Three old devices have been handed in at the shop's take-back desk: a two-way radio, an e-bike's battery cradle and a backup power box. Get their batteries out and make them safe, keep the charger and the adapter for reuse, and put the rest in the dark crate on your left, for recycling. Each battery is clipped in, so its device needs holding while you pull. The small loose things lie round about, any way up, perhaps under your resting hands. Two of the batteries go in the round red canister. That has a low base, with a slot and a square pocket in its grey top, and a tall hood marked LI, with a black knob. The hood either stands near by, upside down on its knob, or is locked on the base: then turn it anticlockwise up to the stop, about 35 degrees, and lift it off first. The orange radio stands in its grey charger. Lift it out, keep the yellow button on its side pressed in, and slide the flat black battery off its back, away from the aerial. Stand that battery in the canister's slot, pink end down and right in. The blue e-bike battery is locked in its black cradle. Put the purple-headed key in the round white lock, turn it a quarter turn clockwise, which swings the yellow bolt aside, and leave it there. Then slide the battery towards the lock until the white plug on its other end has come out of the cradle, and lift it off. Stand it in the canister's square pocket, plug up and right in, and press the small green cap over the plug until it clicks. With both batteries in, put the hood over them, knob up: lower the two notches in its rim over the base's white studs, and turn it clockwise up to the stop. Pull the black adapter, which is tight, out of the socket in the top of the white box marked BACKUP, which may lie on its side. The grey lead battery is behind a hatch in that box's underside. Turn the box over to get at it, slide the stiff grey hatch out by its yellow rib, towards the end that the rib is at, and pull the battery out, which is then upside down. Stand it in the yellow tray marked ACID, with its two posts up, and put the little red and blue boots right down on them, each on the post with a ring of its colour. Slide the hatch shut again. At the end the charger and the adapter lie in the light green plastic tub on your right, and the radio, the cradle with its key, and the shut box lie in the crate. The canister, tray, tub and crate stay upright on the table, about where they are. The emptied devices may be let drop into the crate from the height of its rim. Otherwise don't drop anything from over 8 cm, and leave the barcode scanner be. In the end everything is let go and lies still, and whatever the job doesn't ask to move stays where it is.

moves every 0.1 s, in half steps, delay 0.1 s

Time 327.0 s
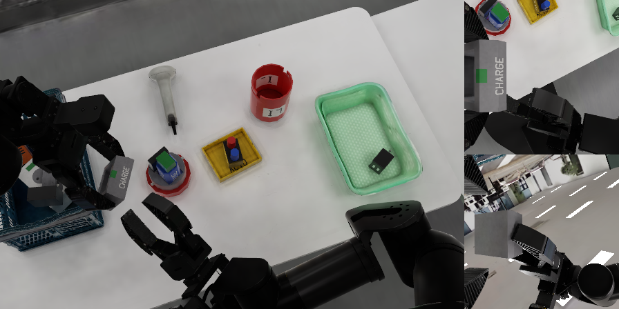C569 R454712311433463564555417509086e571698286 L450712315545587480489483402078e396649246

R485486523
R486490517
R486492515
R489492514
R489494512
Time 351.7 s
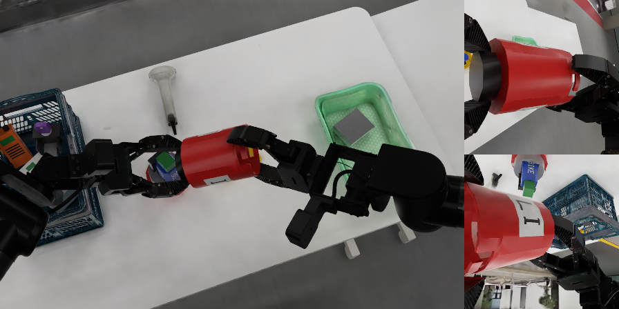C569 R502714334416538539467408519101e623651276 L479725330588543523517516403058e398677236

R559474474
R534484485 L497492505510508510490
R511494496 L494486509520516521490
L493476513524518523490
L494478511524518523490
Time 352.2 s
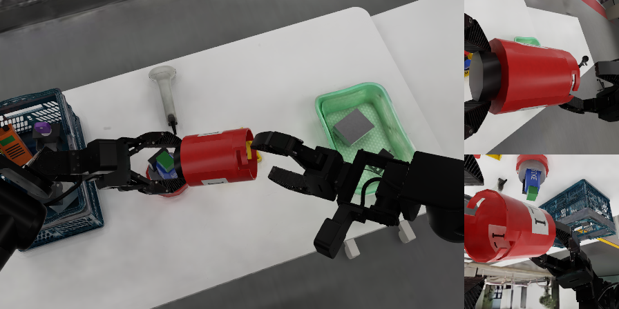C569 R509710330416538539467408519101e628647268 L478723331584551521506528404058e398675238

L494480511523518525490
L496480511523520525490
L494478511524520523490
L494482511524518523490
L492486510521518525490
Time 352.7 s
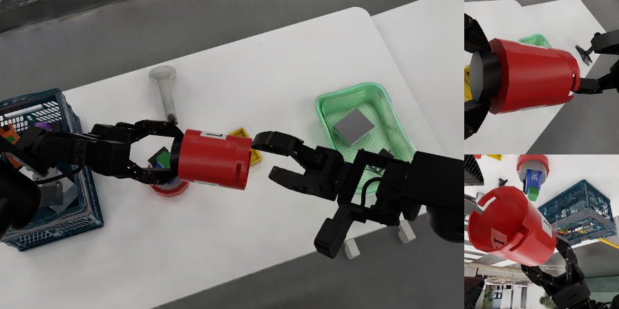C569 R509710331416538539467408519101e629647268 L475719334574564520483546413058e398668242

L496486509522520523490
L494486511524518523490
L489490512523518525490
L494490511523520525490
L494490511524518523490e504490509
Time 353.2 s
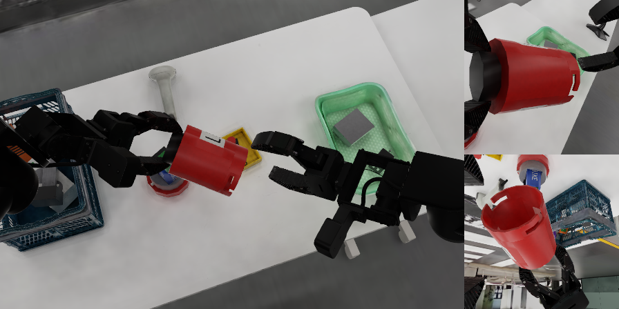C569 R509710331416538539467408519101e629647268 L472716337561576522457556429058e399663245

L492492510524518523490e503492507
L496490509522518523490
L496492511524520523490
L496494511524520523490
L494496509522518523490
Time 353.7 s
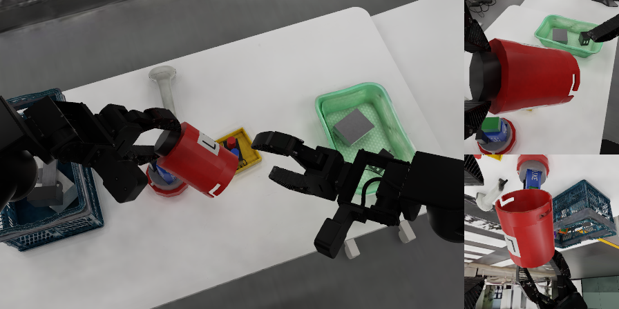C569 R509710331416538539467408519101e629647268 L469715340548583530434556450058e399660247

L496496509522518523490
L496498509523520525490
L496500509523520525490
L498500510524520523490
L496500509522520523490
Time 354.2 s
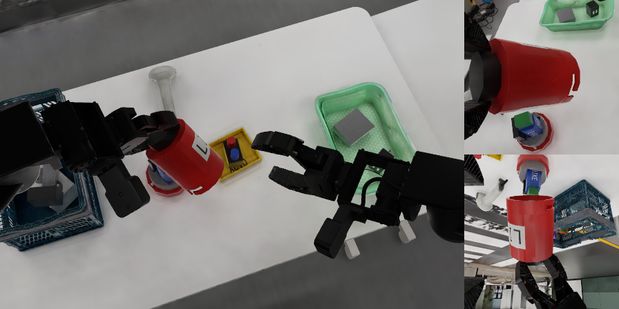C569 R509710331416538539467408519101e629647268 L467715343535585541416547473058e399656248

L494502509522518523490
L494504511524518523490
L494508507521520525490
L494508507521520525490
L494510509524518523490
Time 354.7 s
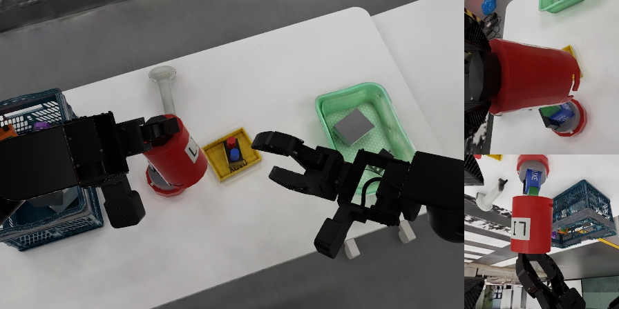C569 R509710331416538539467408519101e629647268 L464716346524582553405530496058e399655247

L494512507522518523490
L494514507520518523490
L496512507518516520490e497512495
L497508503513512515490e497512495
L500508502514512513490
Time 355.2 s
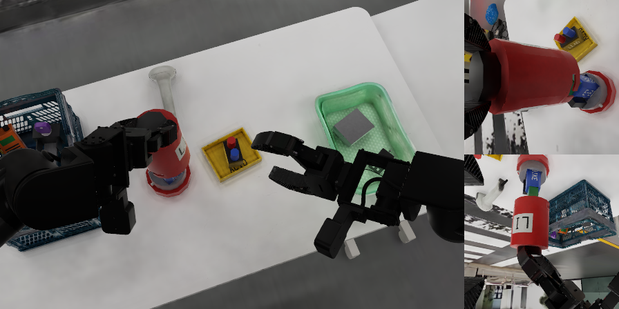C569 R509710331416538539467408519101e629647268 L462719348517576563401511513058e398655246

L496508507517514516490
L497512503513512515490
L502508500507506508490
hold
hold
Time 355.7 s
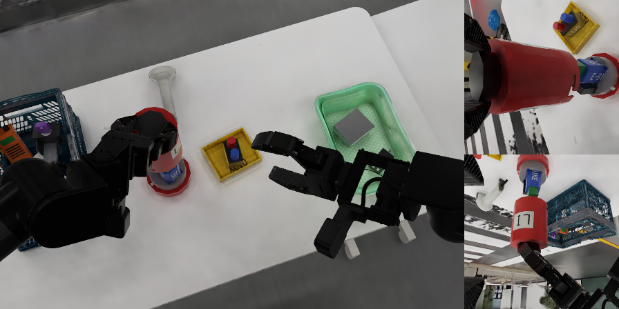C569 R509710331416538539467408519101e629647268 L462720349515571569402500521058e397657245

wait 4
L499514496498502498490
L500530490
L498552491
L501562494
L500542498
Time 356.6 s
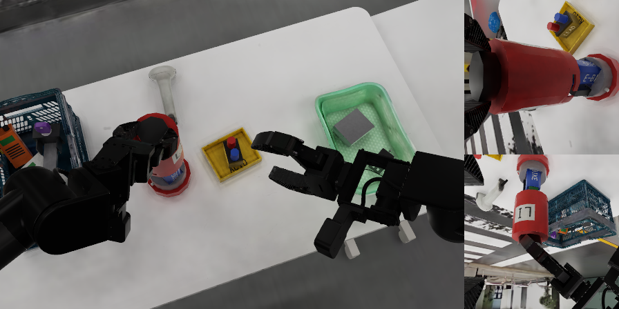C569 R509710331416538539467408519101e629647268 L462729348516571569403501522058e397660244

L500538498
L502536502
L501546496
L500526498
L500520500
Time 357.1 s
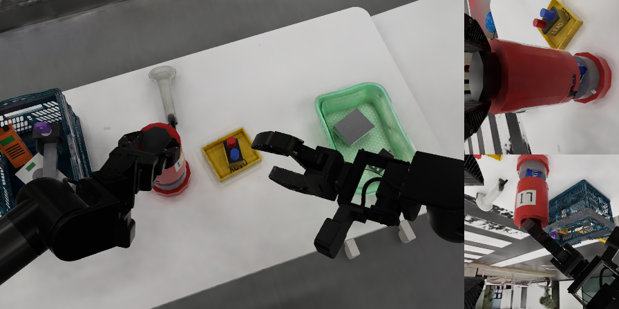C569 R509710331416538539467408519101e629647268 L462737348516571568402501522058e399664244

L502518502
L500522500
L500518500
L500516500
L502516500
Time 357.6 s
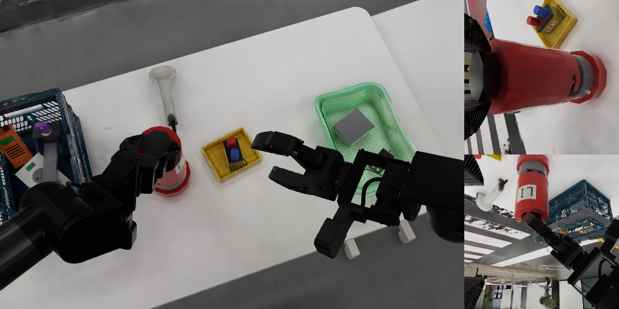C569 R509710331416538539467408519101e629647268 L462741348516571569402501522058e399666244

L502516500
L500512500
L500506500
hold
hold
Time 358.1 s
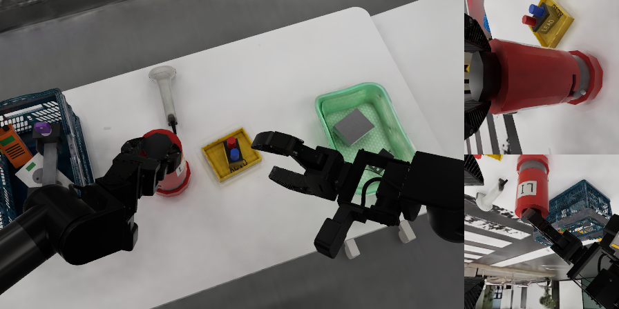C569 R509710331416538539467408519101e629647268 L462744348516571569402501522058e400667244

hold
L500506502
L500510502500498500490
L500516500
L500518500
L498512500
L500510498
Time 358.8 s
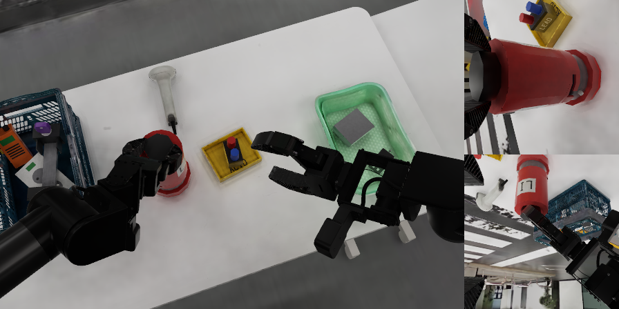C569 R509710331416538539467408519101e629647268 L462746348516571569402501521058e401669245

L500514498
L500514498
L500514498
L500516498
L500516498
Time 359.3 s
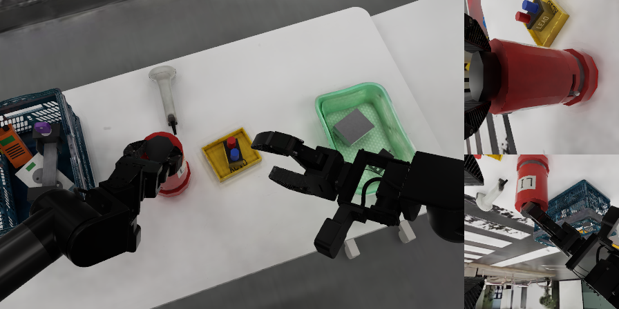C569 R509710331416538539467408519101e629647268 L462749348516571569402501521058e401670245

L500510500
hold
hold
hold
hold
L500506498500500500505
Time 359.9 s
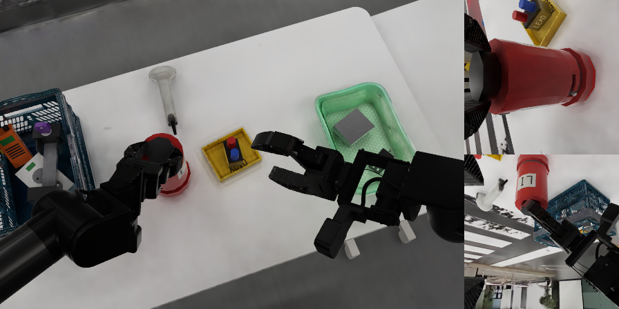C569 R509710331416538539467408519101e629647268 L462750348516571569402501521058e402671245

L500512498
L500512498
L500512500
L500514500
L500512500
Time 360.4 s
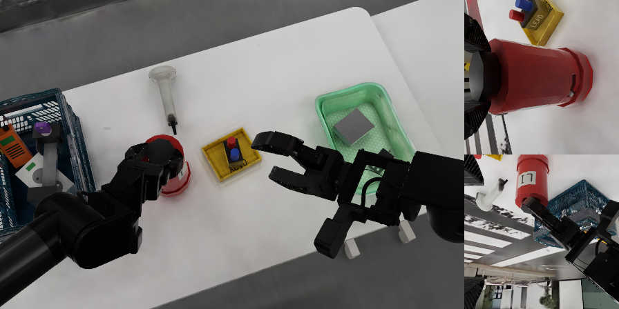C569 R509710331416538539467408519101e629647268 L462753348516571569402501521058e402671245

L500508498500512502500
L503506497498526502500
L499506494498530502500
L497506493498530502500
L497506493498530502500
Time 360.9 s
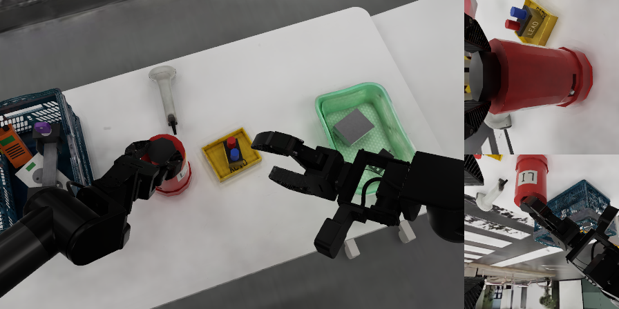C569 R509710331416538539467408519101e629647268 L463753349529570565409500541058e402669246

L495506495498530502500
L495506495498528502500
L497506497498528502500
L497506497500528500500
L495506497500528500500
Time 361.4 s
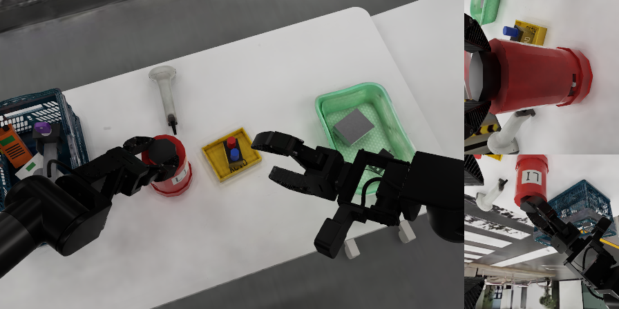C569 R509710331416538539467408519101e629647268 L464753348546570554423501564058e402665247

L495506497498526502500
L495506497498522502500
L495506497500522502500
L497506497500522502500
L494506499500520502500
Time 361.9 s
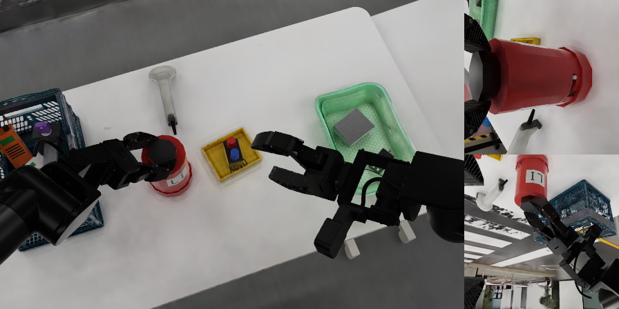C569 R509710331416538539467408519101e629647268 L464753348557570543440500580058e404664250

L494506499498522502500
L494506499498512502500
L492506500
L494506499
L494506499
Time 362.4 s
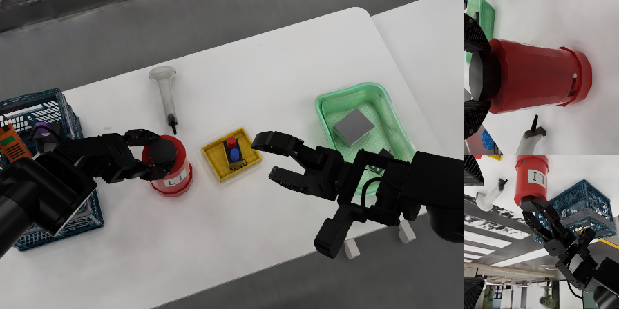C569 R509710331416538539467408519101e629647268 L464753348561571537448501585058e406664252

L494506499
L494506499
L494506499
L494506499
L494506499
L494506499
L494506499
L494506499
L494506499
L494502499500500502523
L494498499500500502523
L476468487500500500518
L460442475500500498507
L457426464
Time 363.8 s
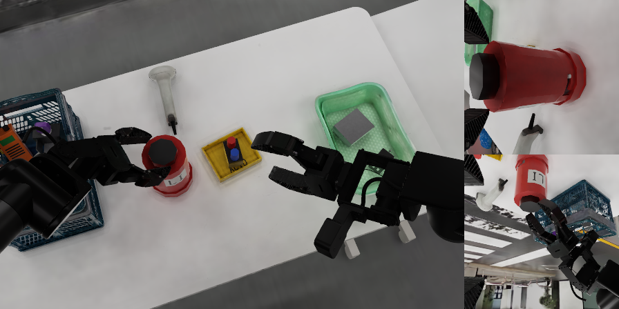C569 R509710331416538539467408519101e629647268 L458749345559572537447501585079e402660248

L471424453
L478422448
L481420445
L482420443
L482420443
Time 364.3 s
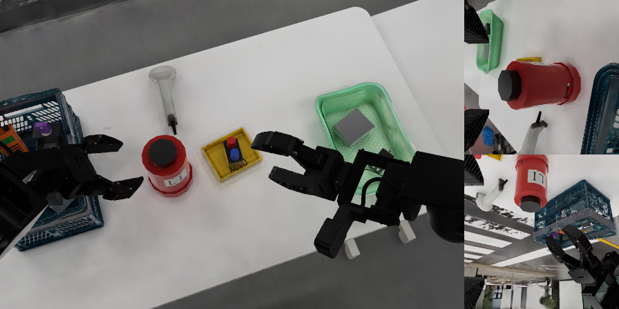C569 R509710331416538539467408519101e629647268 L450731332559572537447501584079e389650236

L493450468
L504478491
L509494498
L506494499
L504494499
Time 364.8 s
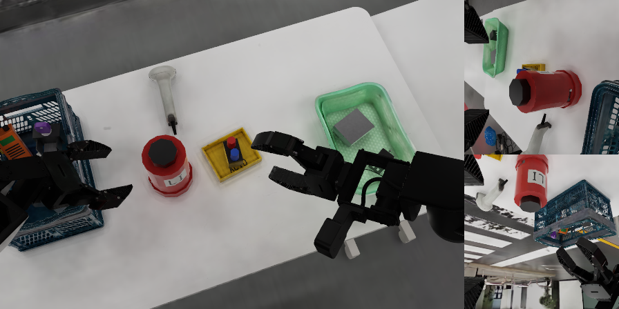C569 R509710331416538539467408519101e629647268 L448725327560571537447501585079e386646230

L504496501
L502496500
hold
hold
hold
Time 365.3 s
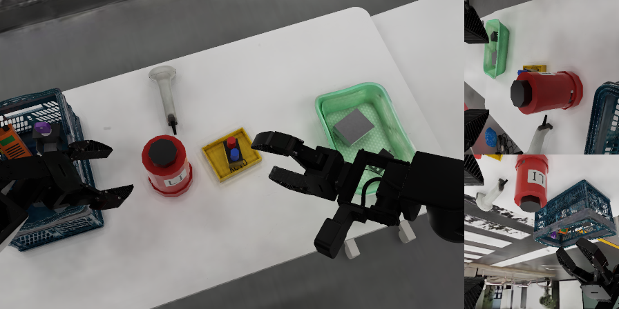C569 R509710331416538539467408519101e629647268 L449725327560571536447501585079e386645230

hold
hold
hold
hold
hold
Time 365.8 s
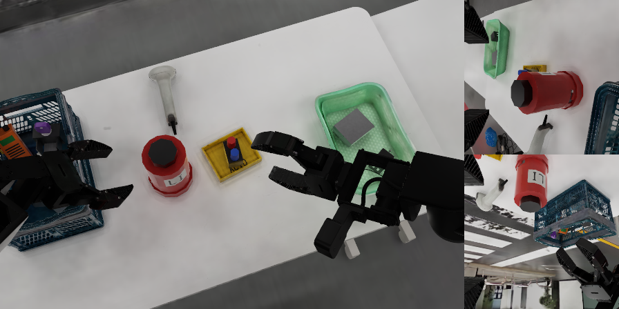C569 R509710331416538539467408519101e629647268 L449725327560571536447501585079e385645230

hold
hold
hold
hold
hold
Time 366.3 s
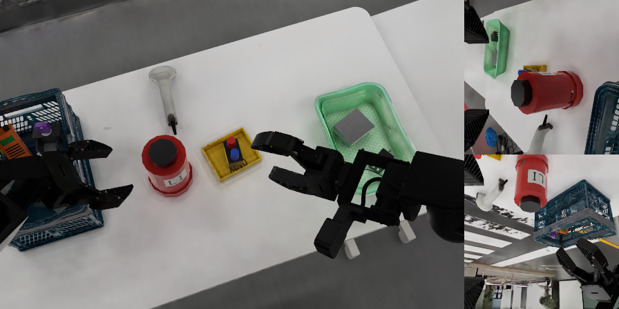C569 R509710331416538539467408519101e629647268 L449725327560571536447501585079e385645230

done
